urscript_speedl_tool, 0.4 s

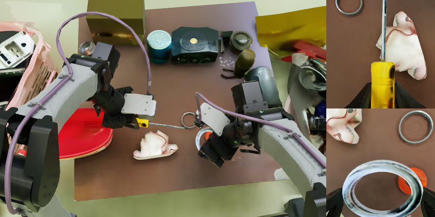R 128 786 250, -41 90 12, 58 16 80, 80. L -68 765 299, 47 87 -13, -12 -8 -99, 22. Camera 852, 0 92 40, 100 -1 0

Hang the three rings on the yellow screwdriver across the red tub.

speedl(in_tool([0.019, -0.027, -0.017, 0.18, 0.33, -0.32]), a=5) # right
rq_move(143) # right
speedl(in_tool([-0.047, 0.097, -0.051, 0.06, 0.10, -0.09]), a=5) # left
rq_move(255) # left
